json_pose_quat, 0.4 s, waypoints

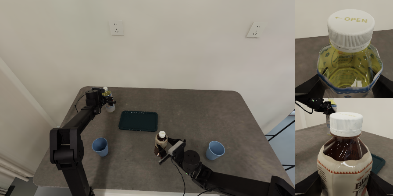R 271 -23 172, 74 65 -17, 66 -76 0, 51. L 566 326 170, 87 -13 -48, -14 -99 0, 53. Camera -57 40 840, 68 2 -73, 4 -100 0
{"right": {"position": [0.271, -0.023, 0.172], "rotation": [0.225, -0.717, -0.268, -0.603], "gripper": 0.051}, "left": {"position": [0.566, 0.326, 0.170], "rotation": [0.037, 0.859, -0.062, 0.507], "gripper": 0.053}}

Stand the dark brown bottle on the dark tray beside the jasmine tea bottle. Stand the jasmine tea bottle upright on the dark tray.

{"right": {"gripper": 0.011}, "left": {"position": [0.529, 0.173, 0.171], "rotation": [0.044, 0.857, -0.075, 0.507], "gripper": 0.012}}
